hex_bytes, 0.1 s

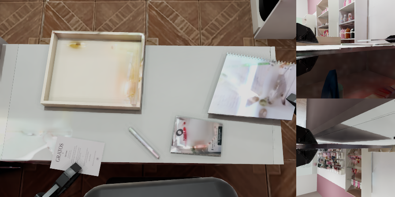R 408 827 215, -65 6 76, -4 -100 4, 8. L -240 858 11, 65 9 75, -6 100 -7, 26. Camera 860, -3 97 26, 100 3 0

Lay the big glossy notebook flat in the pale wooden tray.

8CE8CB8EB7D98237FFFFF800800800800800800C18
